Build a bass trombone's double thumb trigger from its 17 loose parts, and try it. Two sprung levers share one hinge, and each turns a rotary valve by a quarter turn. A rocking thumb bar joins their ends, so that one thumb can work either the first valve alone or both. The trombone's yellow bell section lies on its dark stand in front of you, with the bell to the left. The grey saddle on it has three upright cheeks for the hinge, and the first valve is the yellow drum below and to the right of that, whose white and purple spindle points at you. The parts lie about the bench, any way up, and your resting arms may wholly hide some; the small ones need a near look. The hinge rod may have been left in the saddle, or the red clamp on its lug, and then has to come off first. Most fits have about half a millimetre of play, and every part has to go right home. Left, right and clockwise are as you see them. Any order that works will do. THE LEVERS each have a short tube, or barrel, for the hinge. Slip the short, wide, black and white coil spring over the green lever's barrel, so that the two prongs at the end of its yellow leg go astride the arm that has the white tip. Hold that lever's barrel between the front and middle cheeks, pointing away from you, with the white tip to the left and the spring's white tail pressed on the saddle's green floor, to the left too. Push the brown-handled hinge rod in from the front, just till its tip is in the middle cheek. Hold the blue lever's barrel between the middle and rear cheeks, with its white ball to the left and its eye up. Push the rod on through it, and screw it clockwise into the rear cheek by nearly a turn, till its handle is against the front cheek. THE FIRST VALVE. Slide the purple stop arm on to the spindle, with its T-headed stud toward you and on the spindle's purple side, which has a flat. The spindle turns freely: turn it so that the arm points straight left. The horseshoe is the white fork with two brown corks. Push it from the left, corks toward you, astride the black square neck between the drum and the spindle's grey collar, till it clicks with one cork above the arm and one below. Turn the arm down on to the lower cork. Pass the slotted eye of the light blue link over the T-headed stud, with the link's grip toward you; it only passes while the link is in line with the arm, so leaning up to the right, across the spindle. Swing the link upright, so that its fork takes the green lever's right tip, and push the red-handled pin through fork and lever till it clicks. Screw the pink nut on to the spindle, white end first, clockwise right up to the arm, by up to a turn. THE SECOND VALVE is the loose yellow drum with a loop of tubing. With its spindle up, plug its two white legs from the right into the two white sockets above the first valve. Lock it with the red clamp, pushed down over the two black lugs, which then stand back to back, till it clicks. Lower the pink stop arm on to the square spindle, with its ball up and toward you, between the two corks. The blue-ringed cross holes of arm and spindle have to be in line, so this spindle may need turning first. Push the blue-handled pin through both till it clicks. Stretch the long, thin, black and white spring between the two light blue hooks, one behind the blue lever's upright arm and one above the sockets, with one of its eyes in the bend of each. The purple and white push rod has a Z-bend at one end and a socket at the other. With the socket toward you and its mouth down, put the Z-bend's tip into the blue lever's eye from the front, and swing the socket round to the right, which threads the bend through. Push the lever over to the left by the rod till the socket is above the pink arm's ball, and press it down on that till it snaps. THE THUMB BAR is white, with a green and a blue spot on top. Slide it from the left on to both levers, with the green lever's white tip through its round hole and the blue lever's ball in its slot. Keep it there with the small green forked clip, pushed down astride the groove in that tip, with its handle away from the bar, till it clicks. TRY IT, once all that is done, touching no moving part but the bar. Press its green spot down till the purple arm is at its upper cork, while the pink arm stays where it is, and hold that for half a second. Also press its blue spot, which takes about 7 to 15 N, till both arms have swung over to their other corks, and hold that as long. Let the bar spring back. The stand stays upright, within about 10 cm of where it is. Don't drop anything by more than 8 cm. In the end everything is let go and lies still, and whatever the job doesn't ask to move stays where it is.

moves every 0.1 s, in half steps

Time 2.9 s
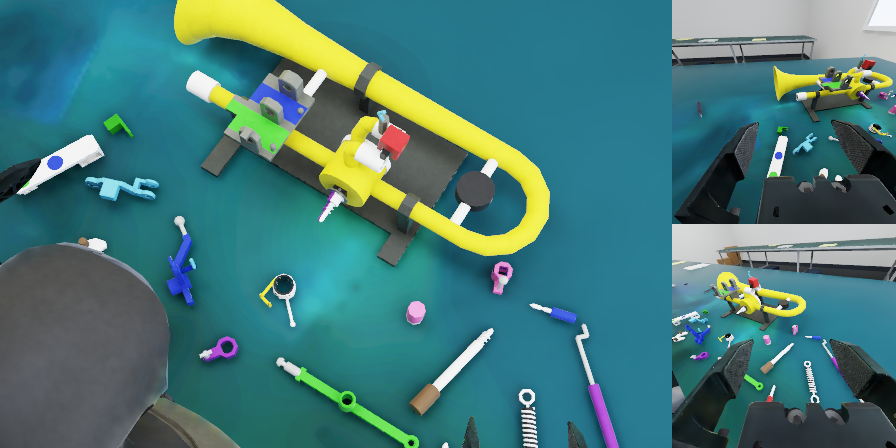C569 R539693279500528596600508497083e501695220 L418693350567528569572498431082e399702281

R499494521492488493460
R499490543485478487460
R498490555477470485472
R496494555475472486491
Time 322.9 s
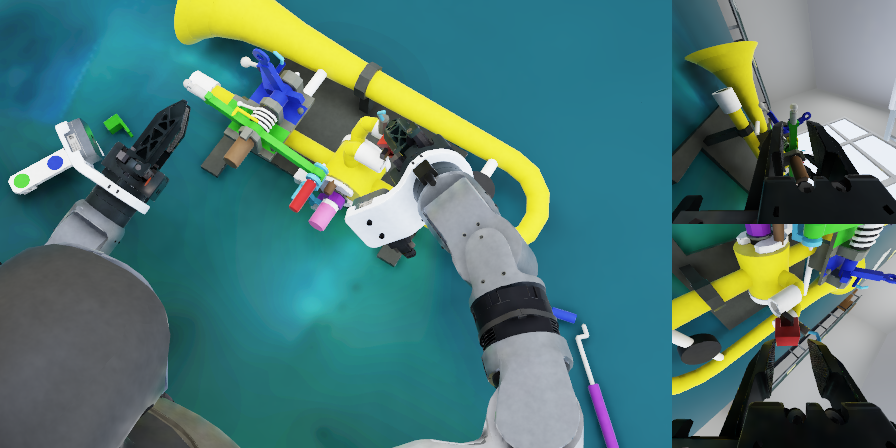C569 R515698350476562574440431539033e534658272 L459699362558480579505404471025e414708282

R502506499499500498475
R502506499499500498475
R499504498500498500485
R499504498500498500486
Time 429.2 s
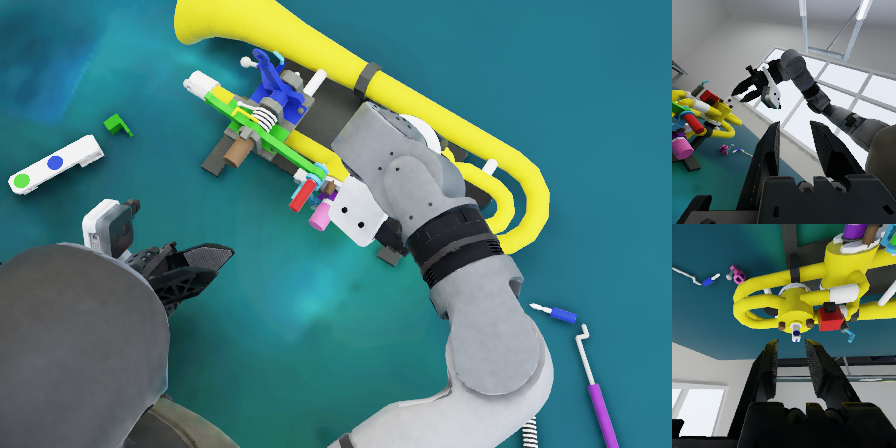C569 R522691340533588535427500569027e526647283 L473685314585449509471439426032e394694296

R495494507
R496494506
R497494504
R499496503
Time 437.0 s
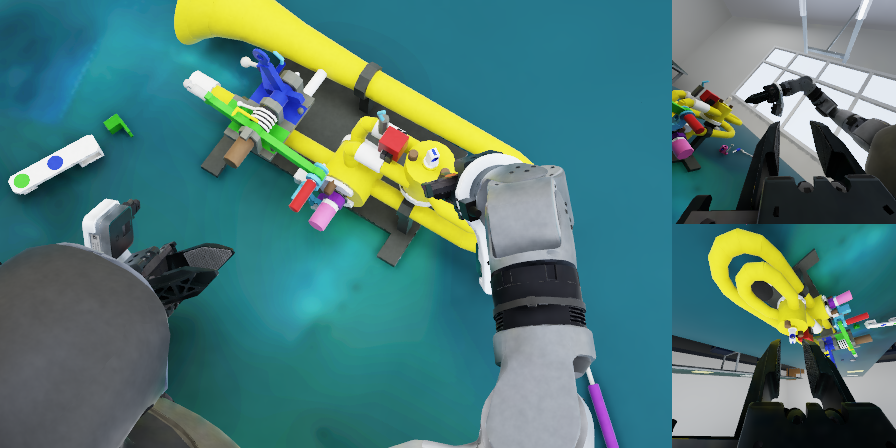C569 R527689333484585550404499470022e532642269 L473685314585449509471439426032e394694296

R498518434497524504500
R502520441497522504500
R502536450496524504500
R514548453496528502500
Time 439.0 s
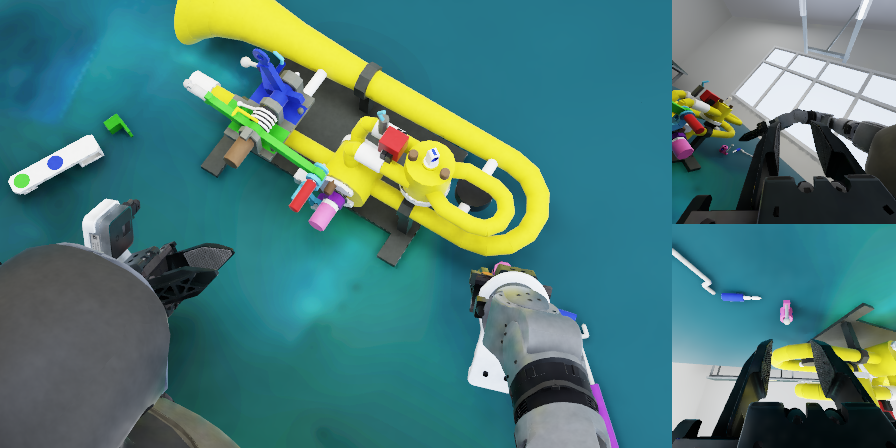C569 R543719318511586550402500522040e537652259 L473685314585449509471439426032e394694296

R504518496498506501500
R501514497
R500508496
R499508494
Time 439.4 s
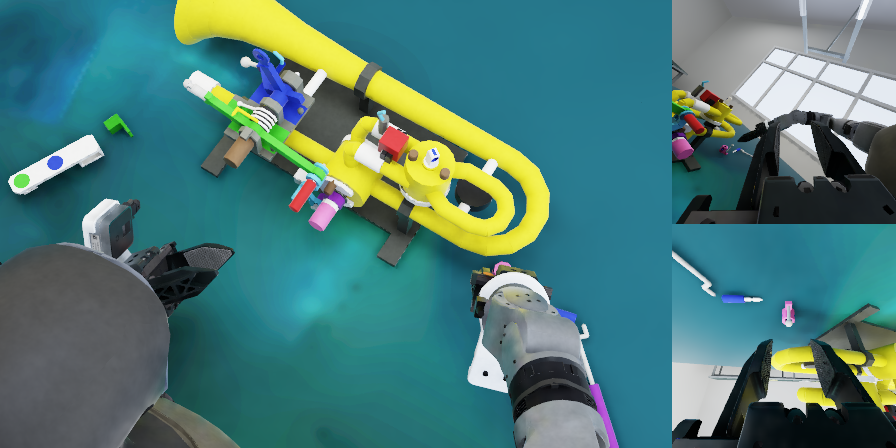C569 R544720319512586550403501523040e537653260 L473685314585449509471439426032e394694296

R499508494
R499508494
R498506496
R497504499
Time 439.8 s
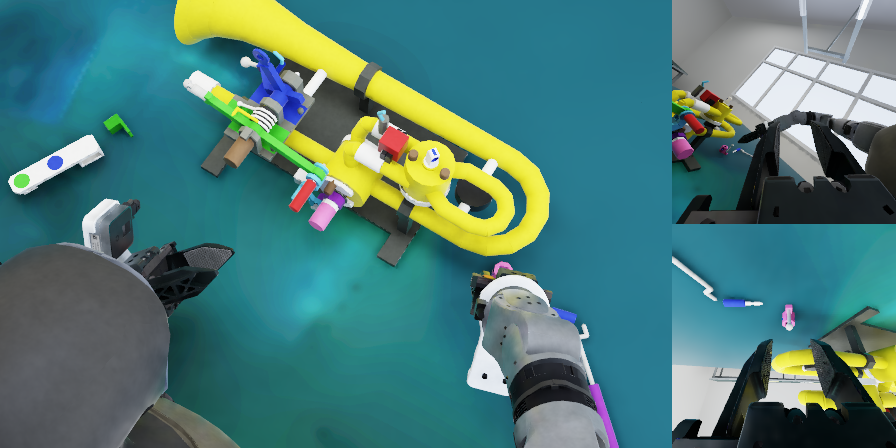C569 R544721318512586549403500523040e537653259 L473685314585449509471439426032e394694296

hold
hold
hold
hold
R503514510499500503486
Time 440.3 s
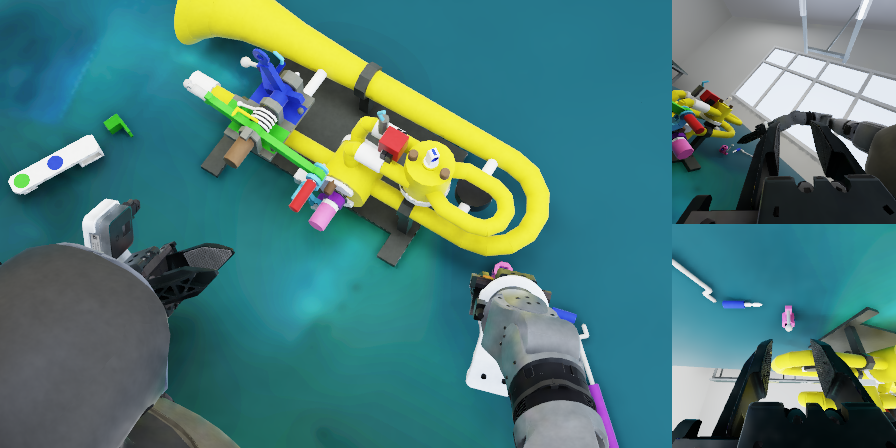C569 R544721318512587549403500524037e537654260 L473685314585449509471439426032e394694296

R505530520499502503486
R509536522501502502492
R513534521
R513526516
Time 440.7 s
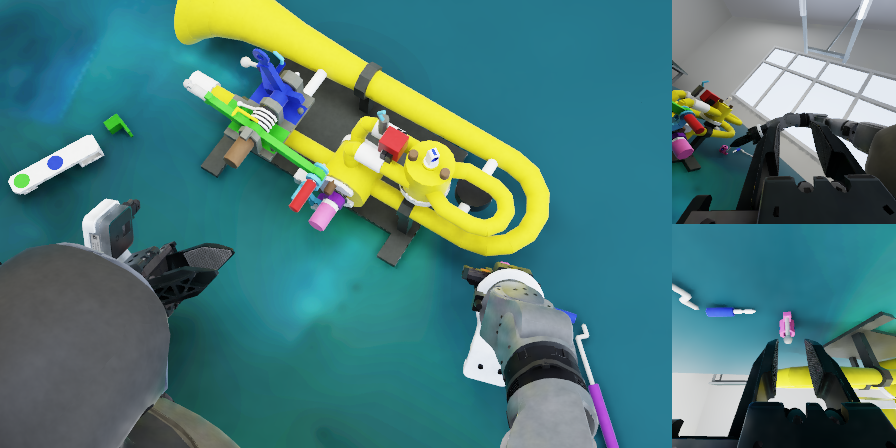C569 R544727321511587548403498524027e536657265 L473685314585449509471439426032e394694296

R512522514
R511512508
R508506503
R506500499499500498473
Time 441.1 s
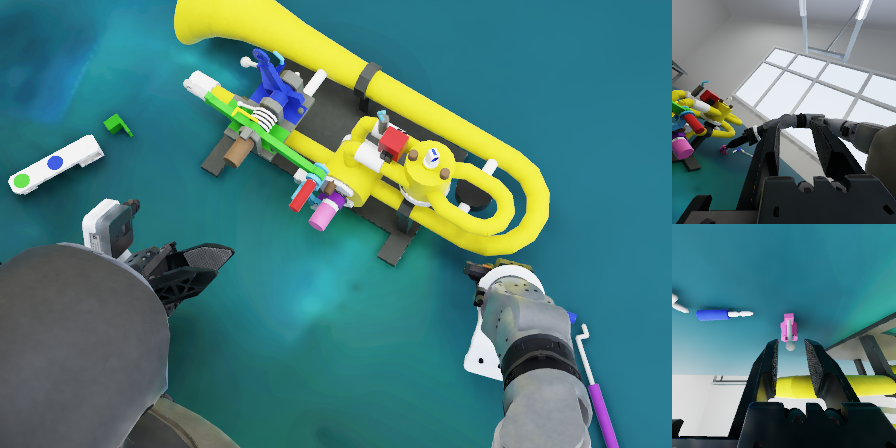C569 R545730323511587549403498525020e536660267 L473685314585449509471439426032e394694296

R504500498499498498474
R502500499499498498488
R501500497499498498492
R501500497499498498492
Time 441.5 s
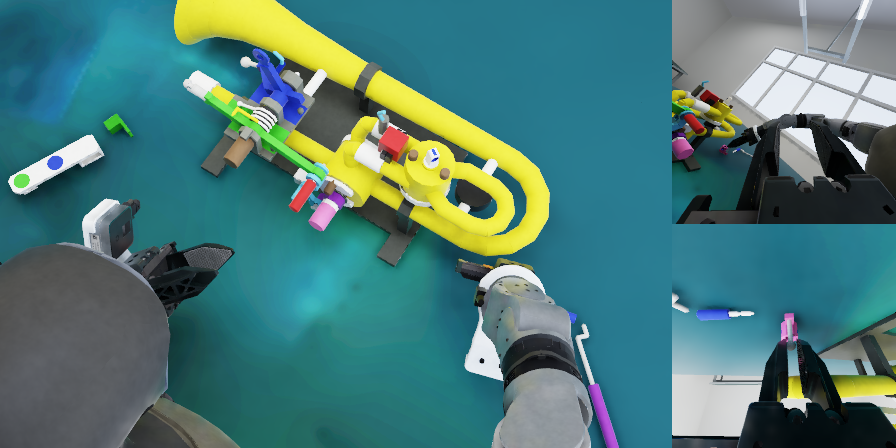C569 R545730323511587549403498525009e536659267 L473685314585449509471439426032e394694296

R501500497499500498492
R502478499
R502456499
R500440500
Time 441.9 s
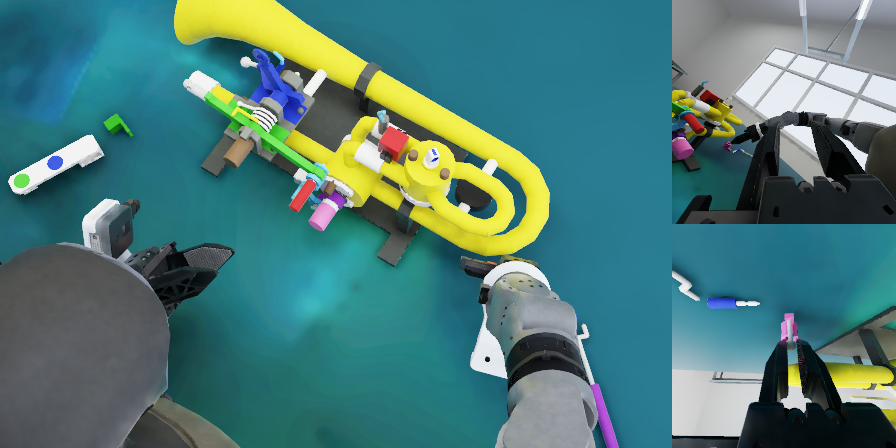C569 R546725323512587548403500524009e536657266 L473685314585449509471439426032e394694296

R494438501
R490462503
R492484502
R495496503
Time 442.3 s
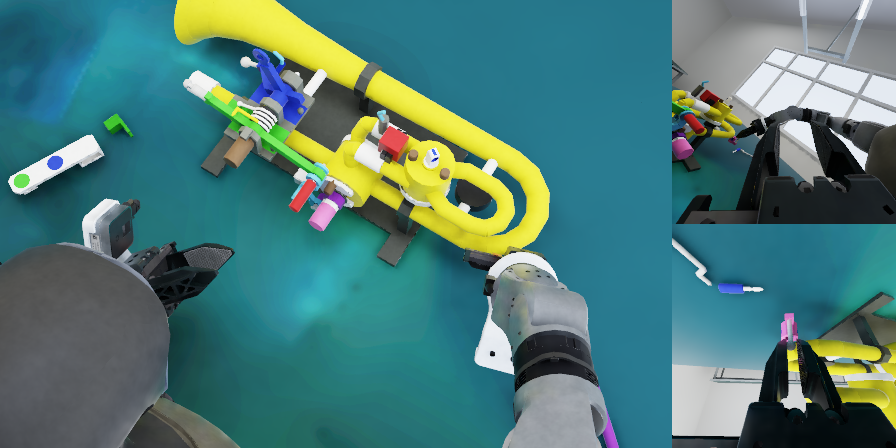C569 R546720323512587548403500524009e536653264 L473685314585449509471439426032e394694296

R496496504
R496494504
R496494506
R496496504
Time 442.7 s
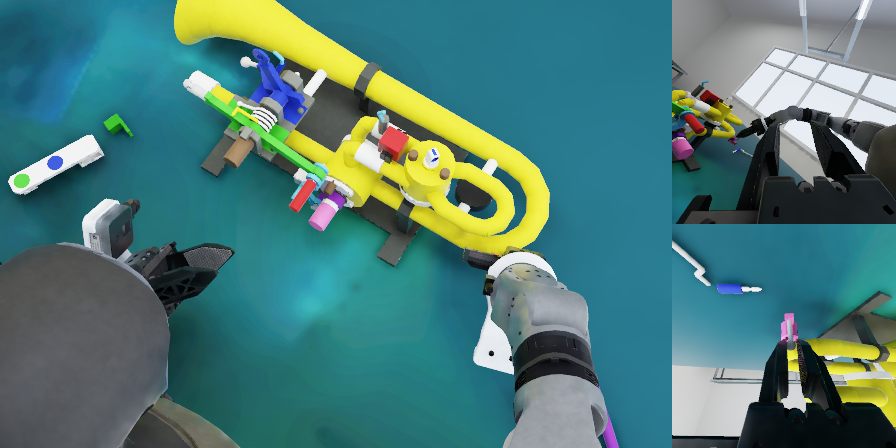C569 R546719323512587548403499525009e536653264 L473685314585449509471439426032e394694296

R497496504
R497496504
R499498503
R500498504
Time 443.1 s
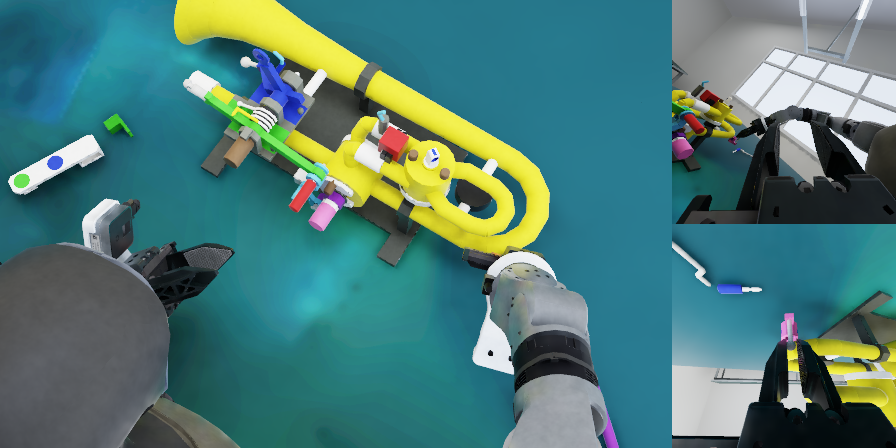C569 R546719323512587548403500525009e536653264 L473685314585449509471439426032e394694296

R499498503
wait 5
R495454485492502511492
R488410468487504522492
R481382458482506531492
R473396442472506534492
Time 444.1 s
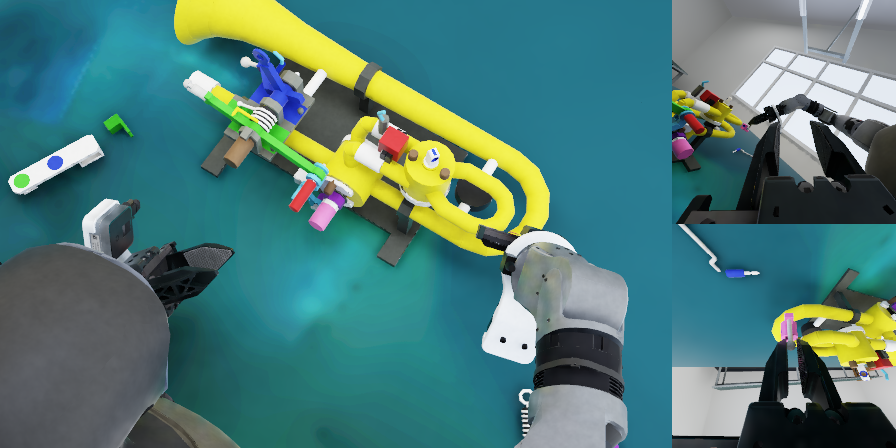C569 R544701321504589545405490528009e535646261 L473685314585449509471439426032e394694296

R467410443471518530492
R458414456474528529492
R446440482484536521492
R443464497489542514492
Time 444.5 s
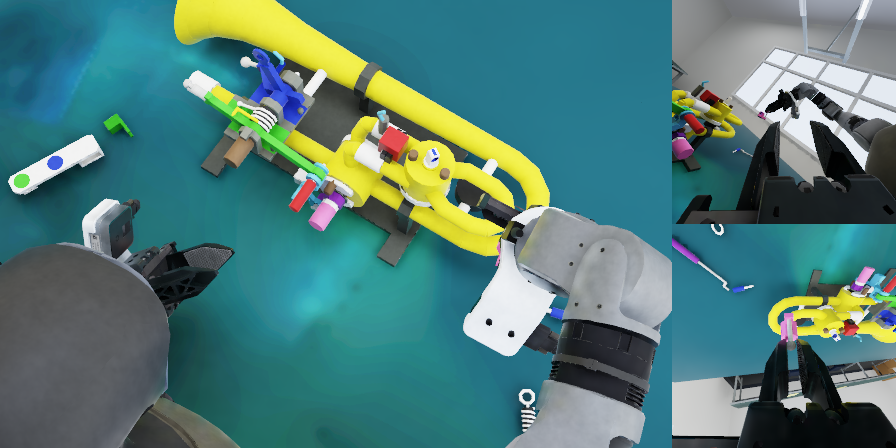C569 R538684317500592538413481545009e533639261 L473685314585449509471439426032e394694296

R441488512493546508492
R443500520495548503492
R445506525497548499492
R447506529498548496492
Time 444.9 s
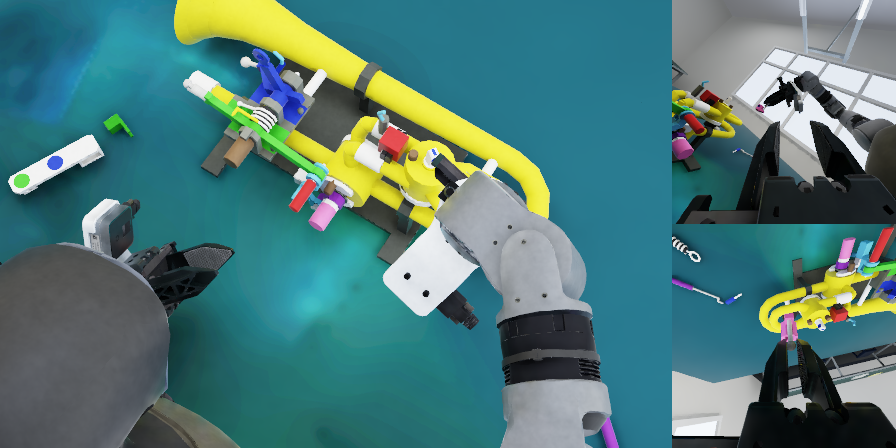C569 R528681322511592538429480567009e531636262 L473685314585449509471439426032e394694296

R453506530500548496492
R455504531501548493492
R463496538501546488492
R473492545499546485492
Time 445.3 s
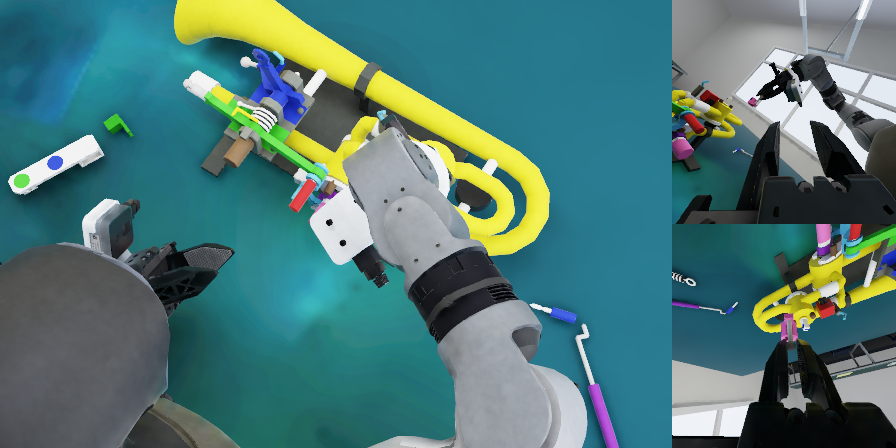C569 R518681330526590534447483583009e526632272 L473685314585449509471439426032e394694296

R501490547496534479492
R522488545495522480492
R532488538493512481492
R531494527493508481492
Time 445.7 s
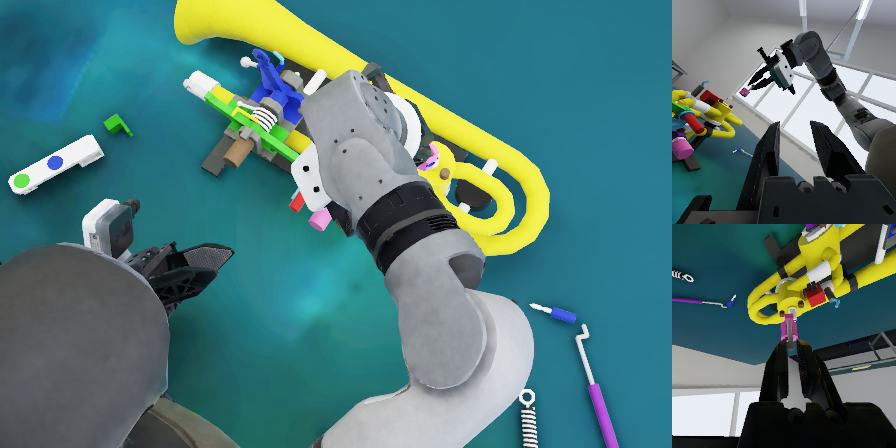C569 R518680338538588529456490589009e518632282 L473685314585449509471439426032e394694296

R525502519496504487492
R518510513497502490492
R514514511498502492492
R512512510498502492492
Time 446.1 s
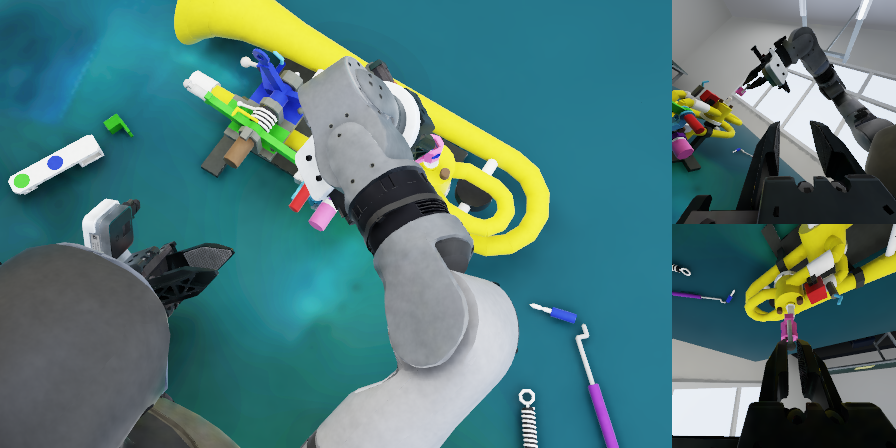C569 R519681340541587527457493590009e516633285 L473685314585449509471439426032e394694296

R514510511499502494492
R514510511499500494492
R512510510499500494492
R511510508497500495492
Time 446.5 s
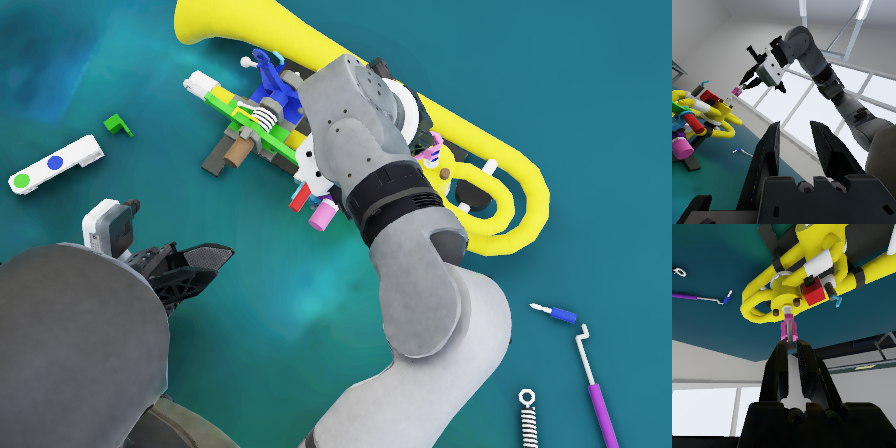C569 R519683341542587527457493590009e516634286 L473685314585449509471439426032e394694296

R512506505497500495492
R513502503499500494492e492494502
R512500501499500494492e494492501
R510502497
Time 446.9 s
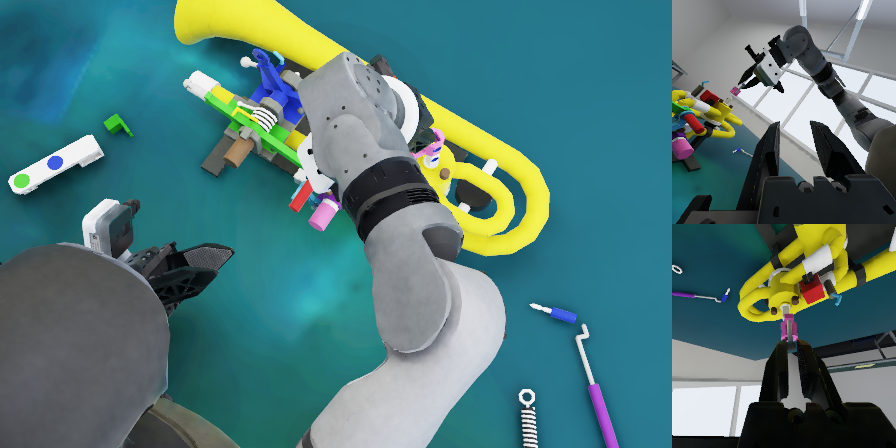C569 R520683342543586527457493590009e515634287 L473685314585449509471439426032e394694296

R510504497
R508502498
R506500499
R504500500
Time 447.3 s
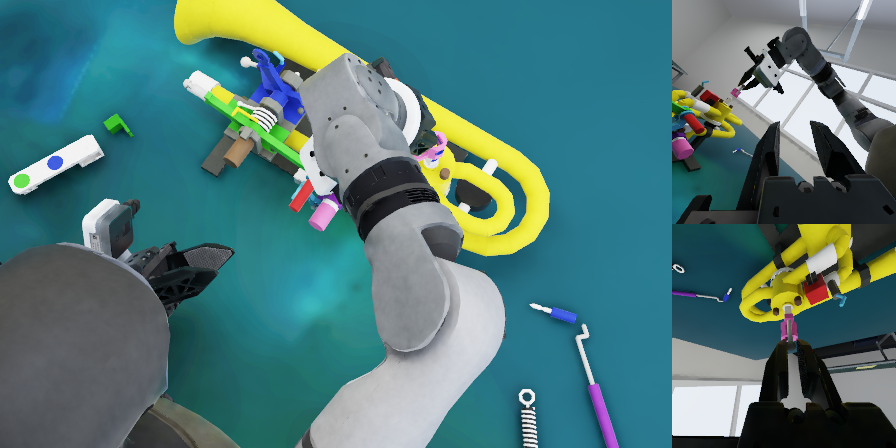C569 R520684342544586526457495590009e515634287 L473685314585449509471439426032e394694296

hold
hold
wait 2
R501498502500502500492
R502498504499504503492
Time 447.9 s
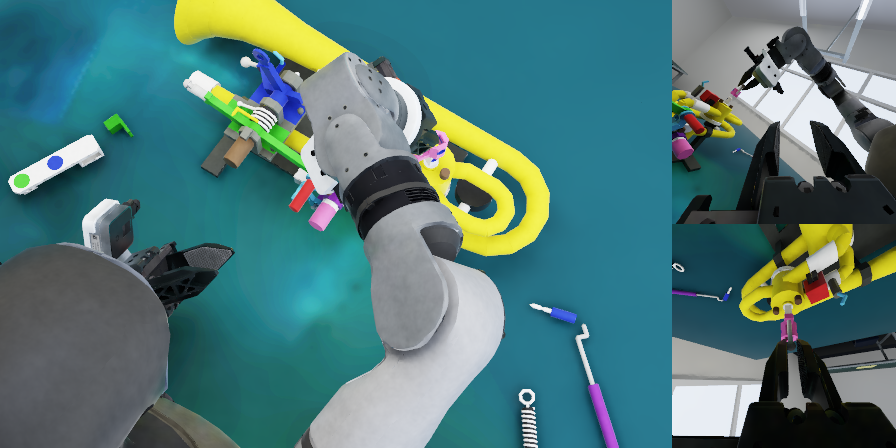C569 R521683342544586526458494590009e514634287 L473685314585449509471439426032e394694296

hold
hold
R496506497
R496506497
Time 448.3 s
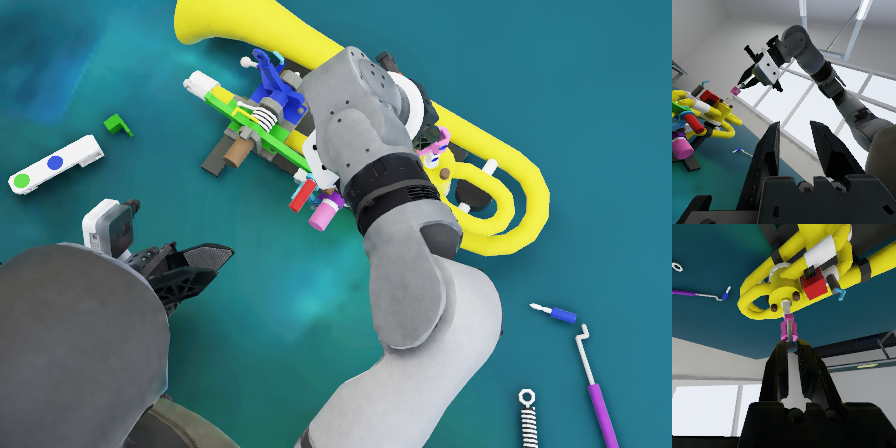C569 R521683343544586526458494591009e514634288 L473685314585449509471439426032e394694296

R496504497
hold
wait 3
R500504500
R500504500496502502492
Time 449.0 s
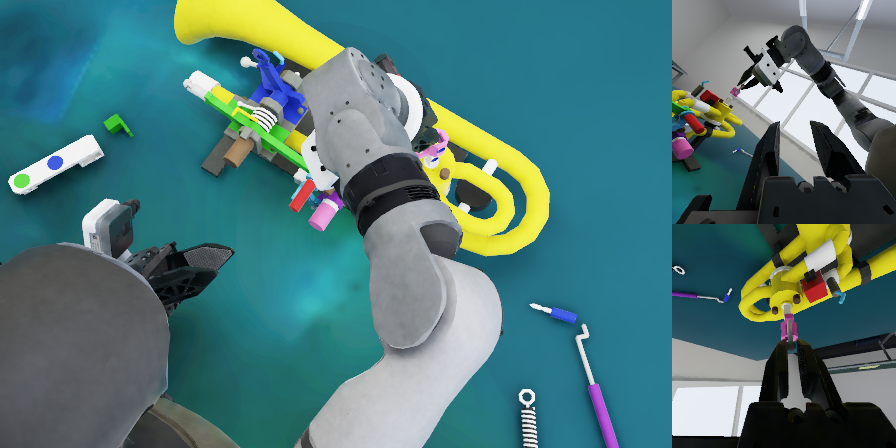C569 R520684343543587525459495591009e514634288 L473685314585449509471439426032e394694296

R500508500
R501508502
R503506501
R503508501
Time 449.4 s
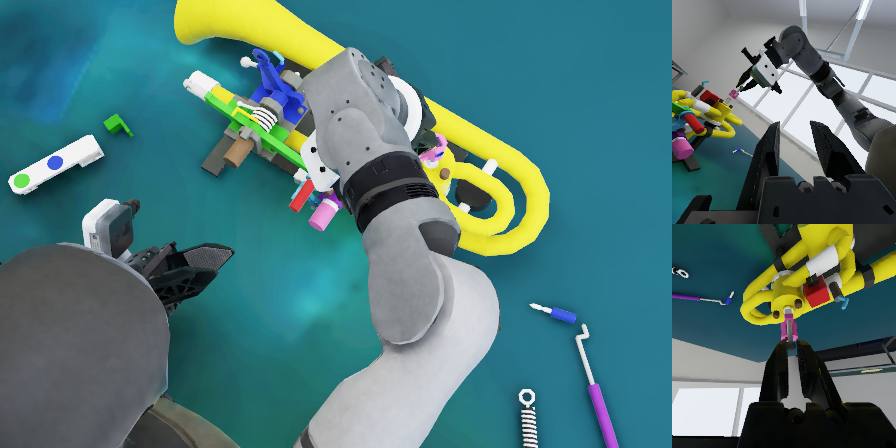C569 R520685342543587523460496591009e514635288 L473685314585449509471439426032e394694296

R503510501
R501508502
R503508501
R501512502
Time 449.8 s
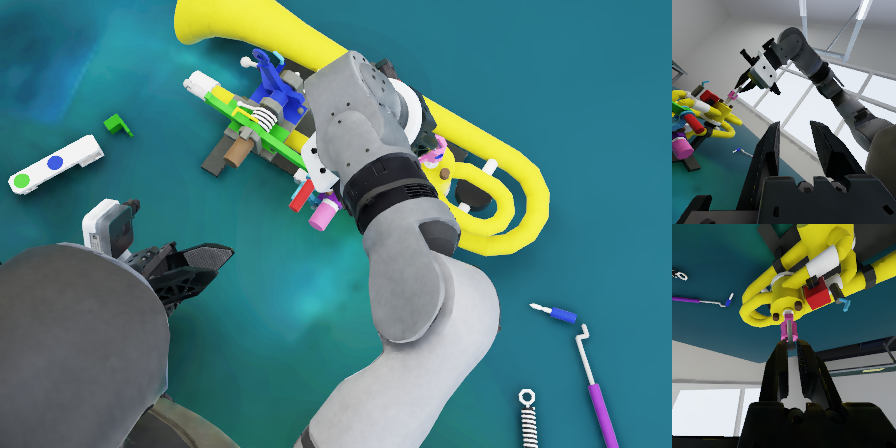C569 R520687343543587523461495592009e514636289 L473685314585449509471439427032e394694296

R500512500
R500512500
R500512500
R501510502
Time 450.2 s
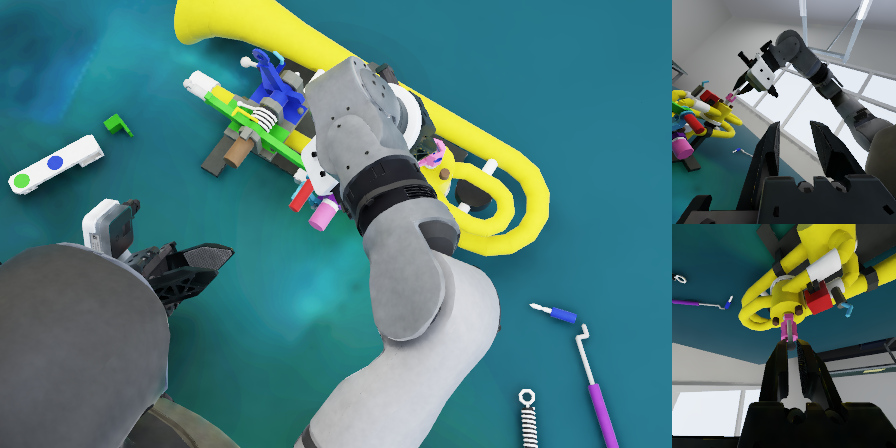C569 R520689343542588523461495592009e514637289 L473685314585449509471439427032e394694296

R501510502
R501512502
R500510500
R500510500
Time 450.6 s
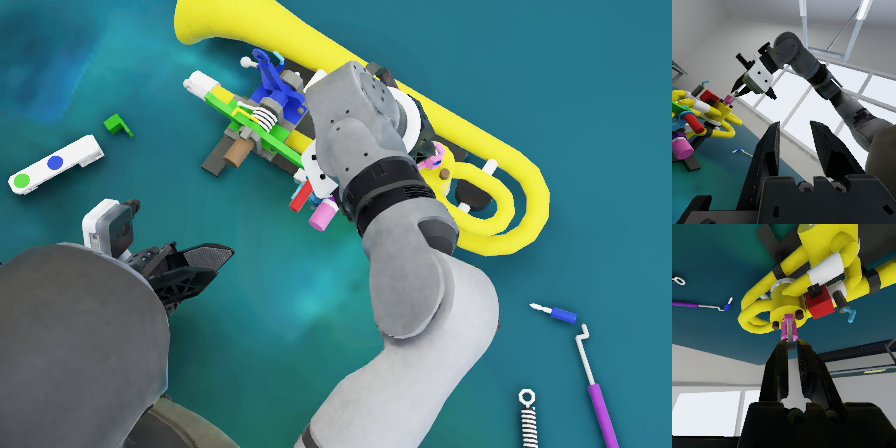C569 R520690343542588523461495592009e514637289 L473685314585449509471439427032e394694296

R500512500
R500510500
R499510498
R498512496496496500492
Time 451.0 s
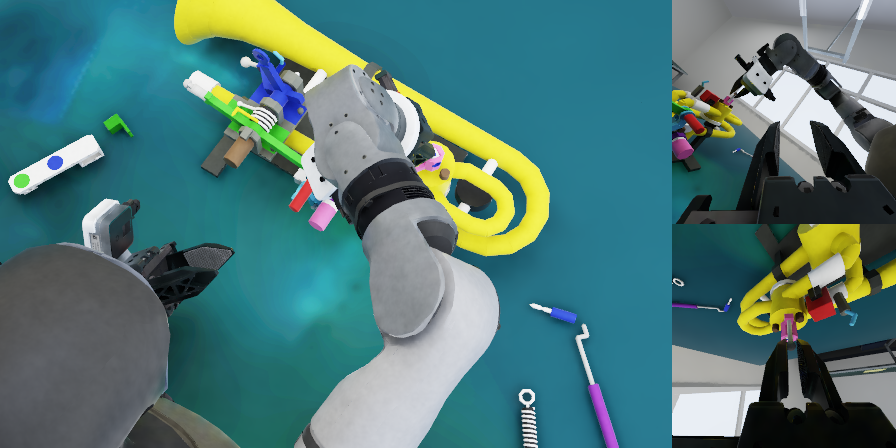C569 R520691343543587523461495592009e514638290 L473685314585449509471439427032e394694296

R498514496496496500492
R499512498
R501512497
R501512497
R499512498
R499512498
R500512496
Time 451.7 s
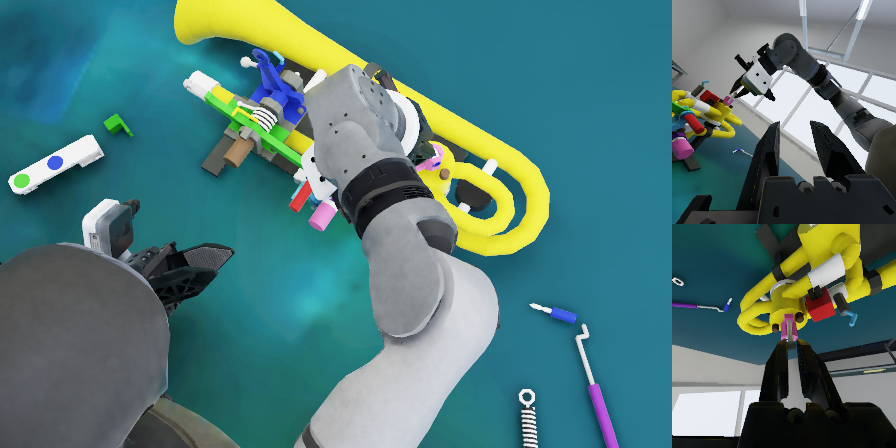C569 R520691343543587523461495592009e514638290 L473685314585449509471439427032e394694296

R500512496
R500512496
R500500500500500500492
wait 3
R501498502
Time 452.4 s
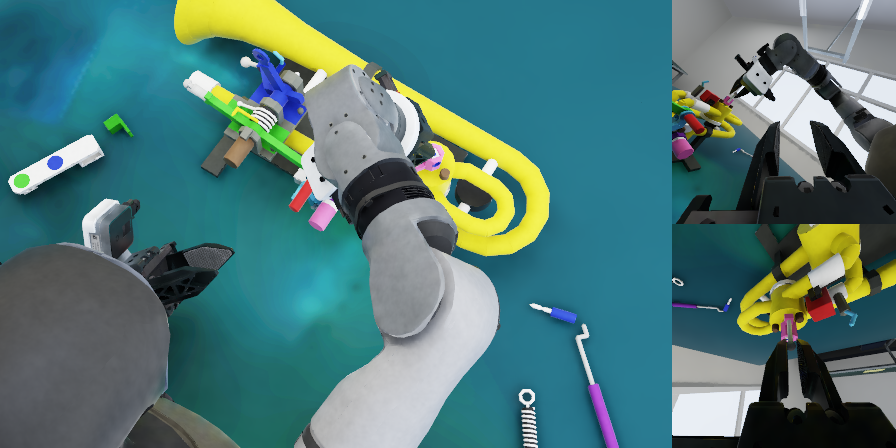C569 R520691343543587523461495592009e514638290 L473685314585449509471439427032e394694296

R501496502502500499492
R503496501502500499514
R503498501502500499510
R503496501502500499506
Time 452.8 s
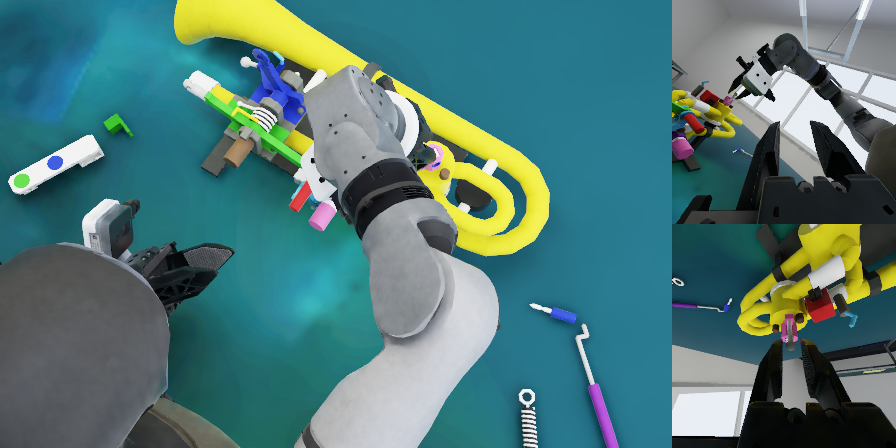C569 R520691343543588523461495592018e514638290 L473685314585449509471439427032e394694296

R504496503
R503496501
R504496503
R501496502
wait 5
R493482495
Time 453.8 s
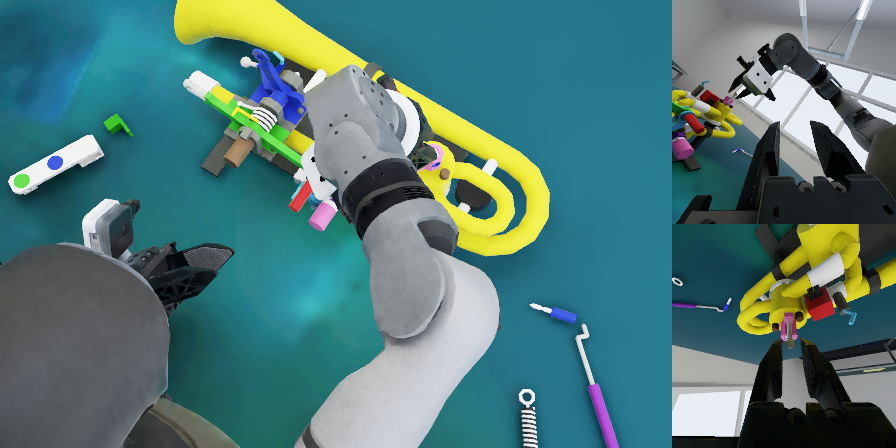C569 R520690343543587524461494592018e514637289 L473685314585449509471439427032e394694296

R484466490
R471456496509498504500
R463456503519498511500
R462462513530498516500
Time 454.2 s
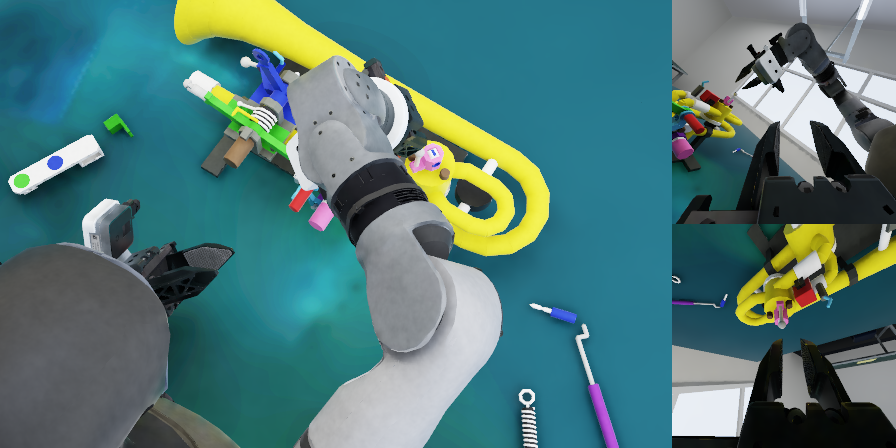C569 R517682343541585532460485591018e514633287 L473685314585449509471439427032e394694296

R462466521538498519500
R460468527541498520500
R461466529543496519500
R461464529543496519523
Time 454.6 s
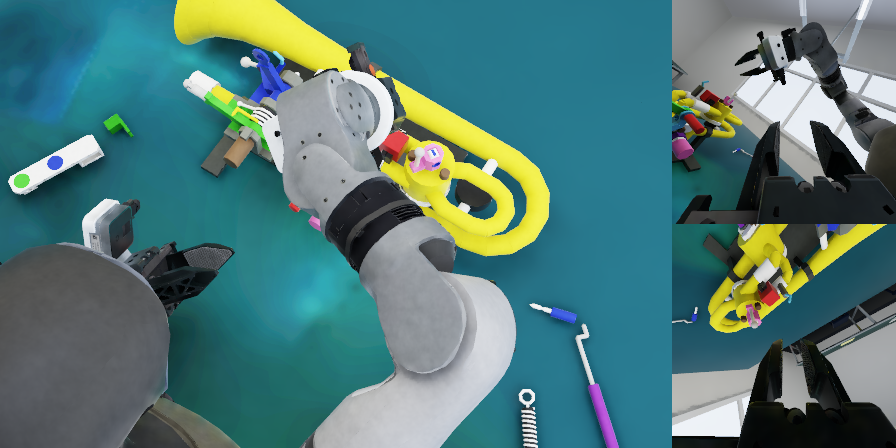C569 R511676348532578553462459583023e516632284 L473685314585449509471439427032e394694296

R461462529543496519523
R461462529543496519512
R462464528544496521500
R464464527544496521500
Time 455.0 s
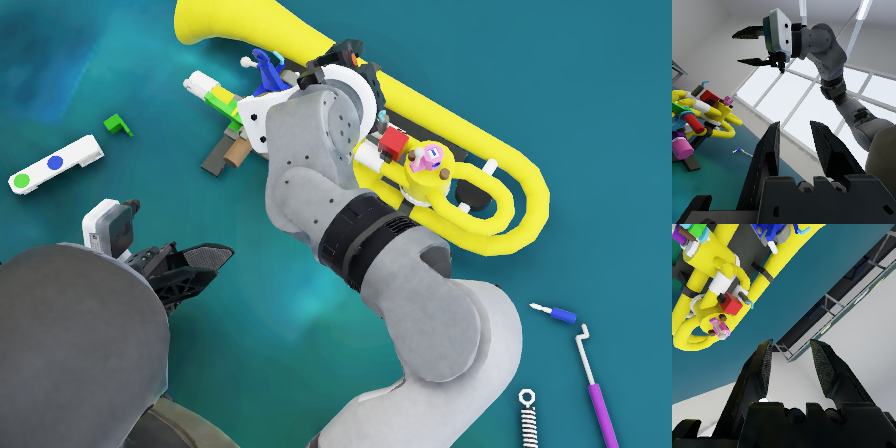C569 R504669354523564573466435567039e517632283 L473685314585449509471439427032e394694296

R462462528543496519500
R464460527543498519500
R464458527544498521500
R465456524544496521500
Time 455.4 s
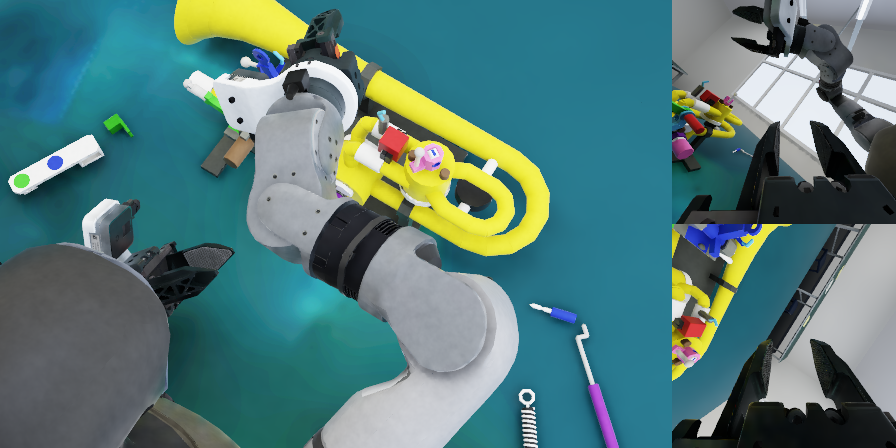C569 R499663359516545588473416547039e518636286 L473685314585449509471439427032e394694296

R466452521544496521500
R468446516545498522500
R470442513544498525500
R477436507543498528500
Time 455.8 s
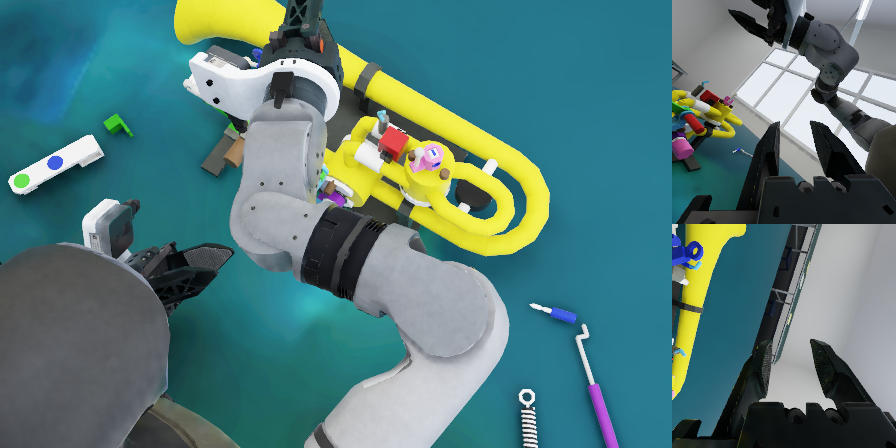C569 R494655362511524597485404525039e518641289 L473685314585449509471439427032e394694296

R479430504543498528500
R484424495542496530500
R487420488539496534500
R494414479537496538500
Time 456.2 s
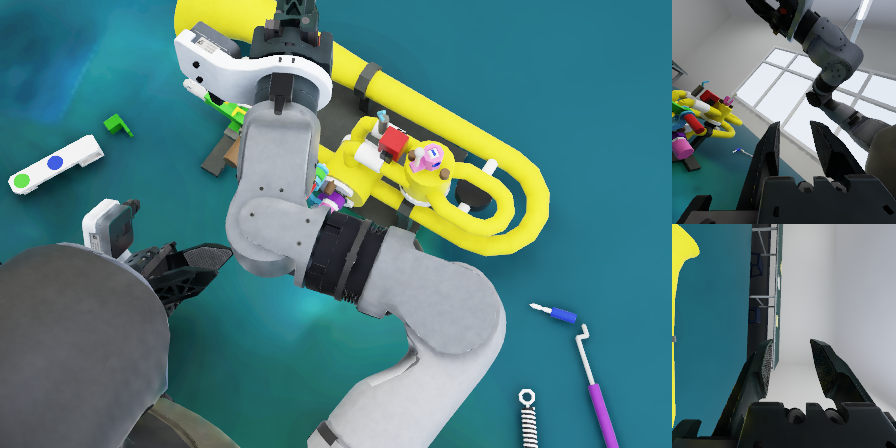C569 R492644362508504600503400504039e518646291 L473685314585449509471439427032e394694296

R498410474535498538500
R503414470531498540500
R506420468530498541500
R520430468528500542500
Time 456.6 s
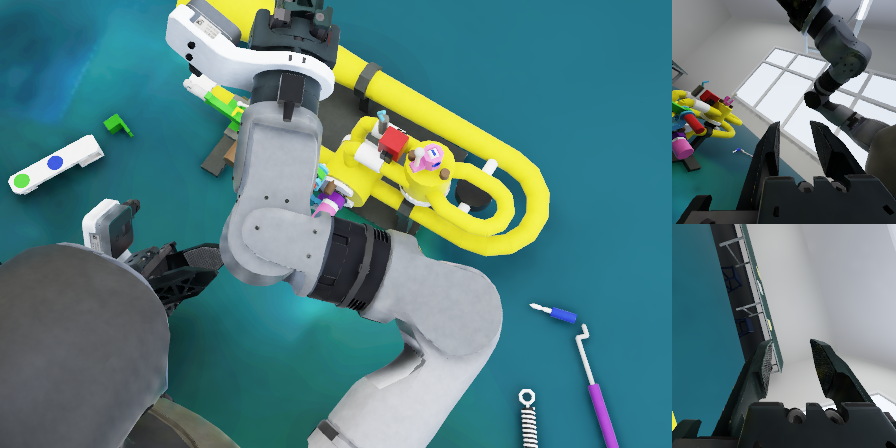C569 R493631357510488599526405486039e518649291 L473685314585449509471439427032e394694296

R529438468528502542500
R543448470526506543500
R555456470526508543500
R572470473525512541500
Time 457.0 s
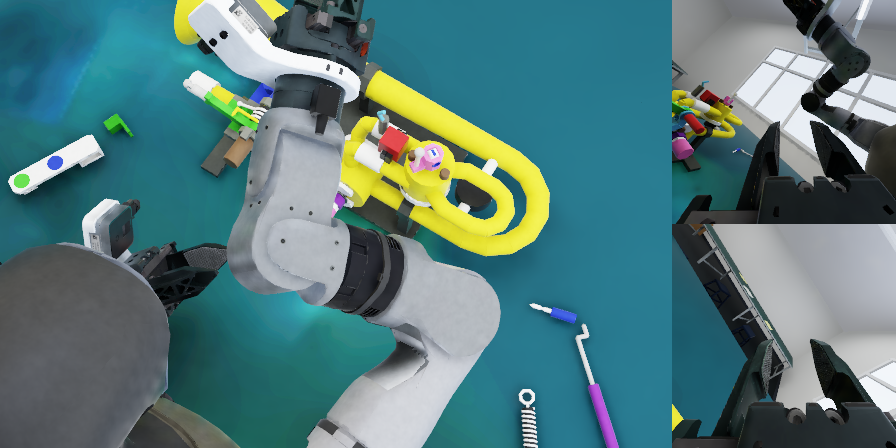C569 R499624354517480596546415474039e518653293 L473685314585449509471439427032e394694296

R581480475522516540500
R558486482516512528500
R558492482515510526500
R568502484513512527500
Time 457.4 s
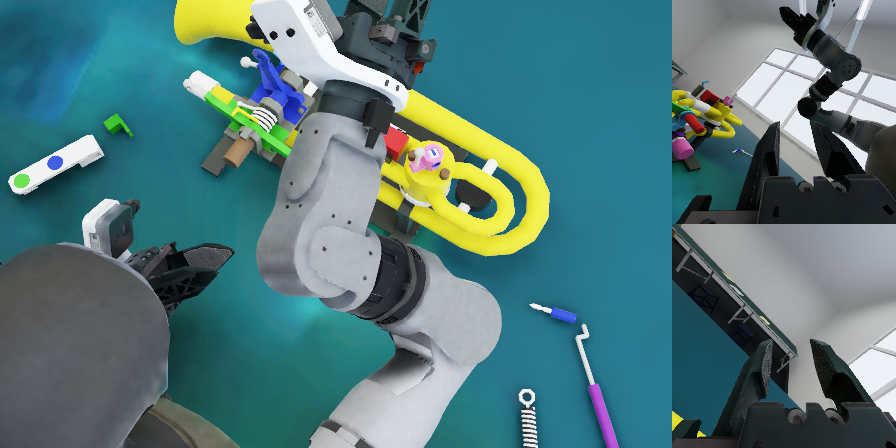C569 R513623351531477592560430462039e519659292 L473685314585449509471439427032e394694296

R564502486513512525500
R563500484515512526500
R573506486514514529500
R564506486513514525500
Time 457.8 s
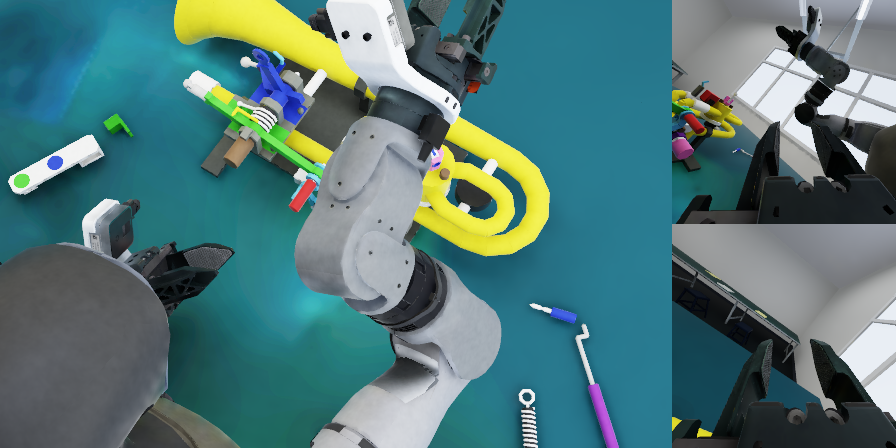C569 R525626349543478588568443453039e520665291 L473685314585449509471439427032e394694296

R564508486514514524500
R567518487516516528500
R559518488514514524500
R557522489516514523500
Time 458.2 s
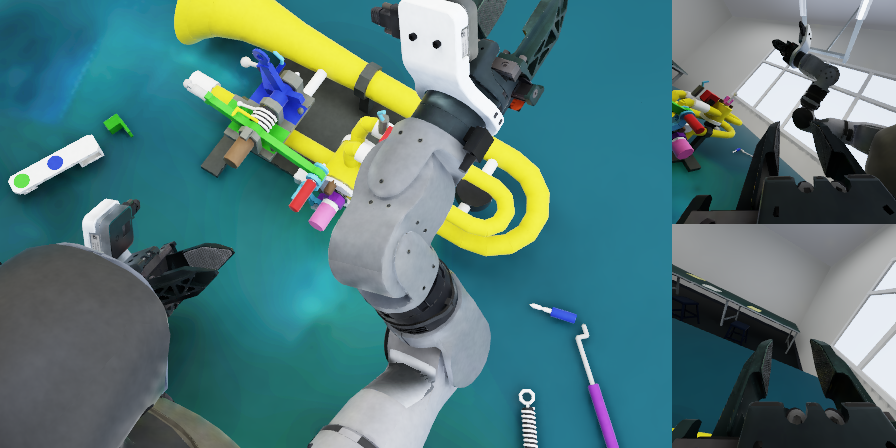C569 R536630348554481582571458444039e519671291 L473685314585449509471439427032e394694296

R561532487516516523500
R551530490514516520500
R548532489516516519500
R547544492517518521500
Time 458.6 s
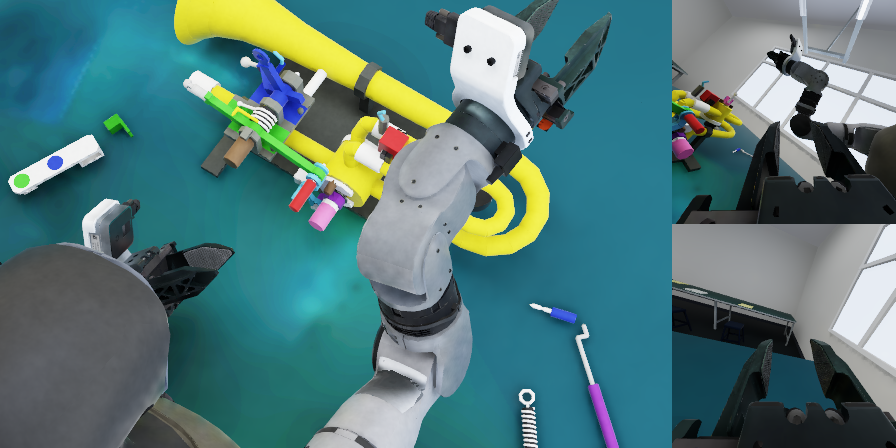C569 R546638347564485575570473434039e517677290 L473685314585449509471439427032e394694296

R543546492516516519500
R543542492516516519500
R543544492518518518500
R539546494515518517500
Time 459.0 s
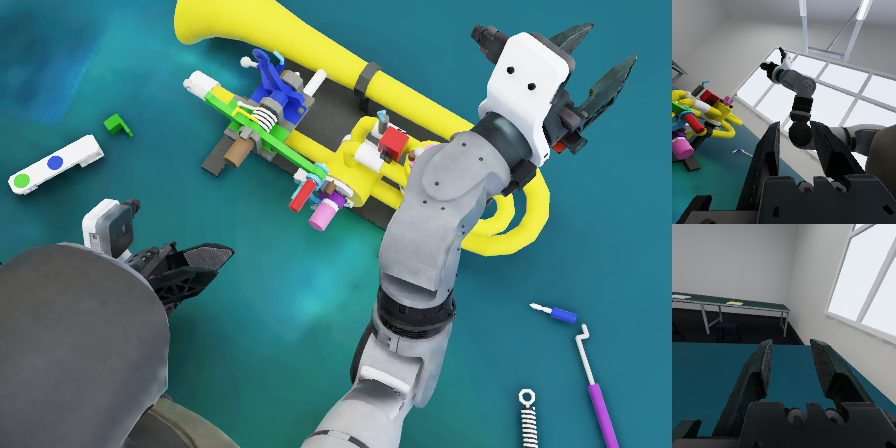C569 R554649347574490566565488425039e512684289 L473685314585449509471439427032e394694296

R541546493517518516500
R543546492518518518500
R539544494517516516500
R539544494517516516500
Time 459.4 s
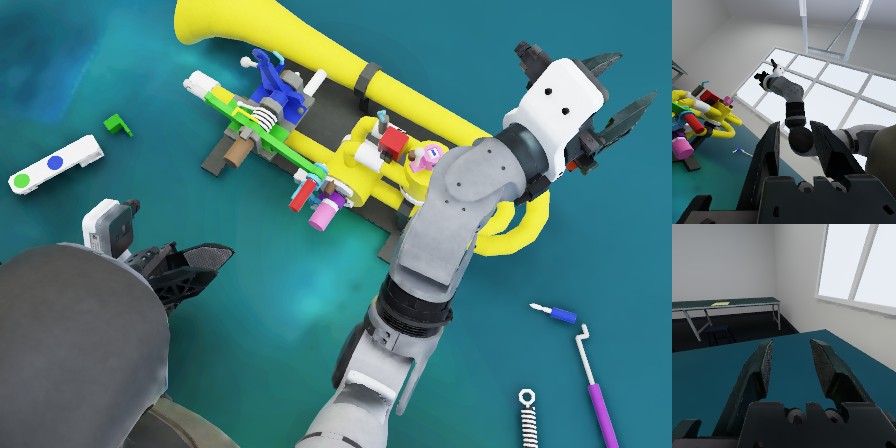C569 R563660346583496556556502417039e509687288 L473685314585449509471439427032e394694296

R538548496516516519500
R534544496516514519500
R530548496515514521500
R526550494514516524500
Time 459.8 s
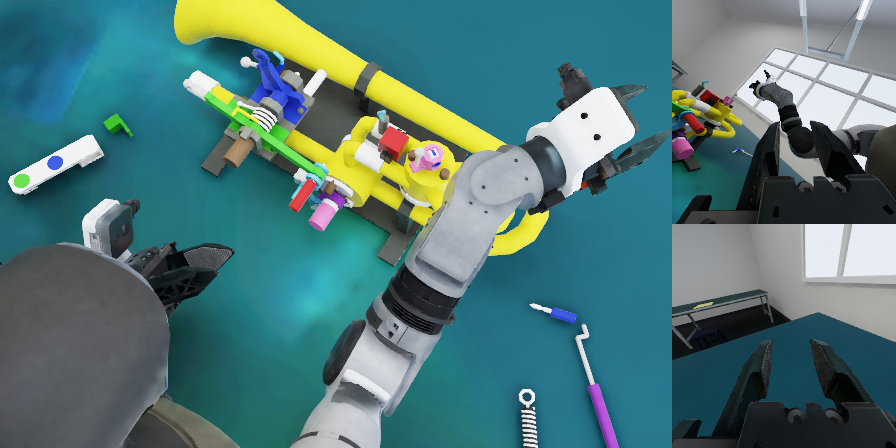C569 R571672344589507546544515412039e507688289 L473685314585449509471439427032e394694296

R516534496512512519500
R506534490509514522500
R502540486507516528500
R495548480504516534500
